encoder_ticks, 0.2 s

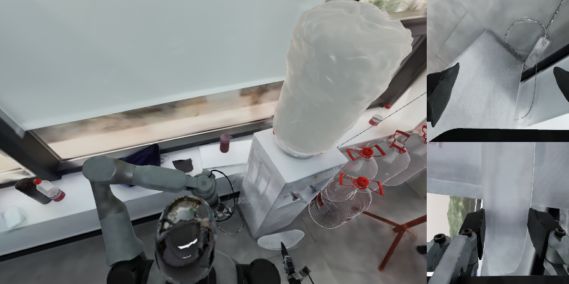R joints -150 63 59 116 112 -8 -51, 169 -394 455, 98 15 -15, -12 -20 -97, 36. L joints 117 68 -106 -119 -10 -23 57, 278 -86 570, 1 -28 -96, 48 84 -24, 92. Camera -65 -62 1529, 64 3 -77, 4 -100 0
337,2769,2714,3365,3322,1957,1464,36,3376,2819,844,693,1939,1783,2692,92

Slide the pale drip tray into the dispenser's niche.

367,2718,2749,3307,3370,1899,1446,0,3376,2819,844,693,1939,1783,2692,92
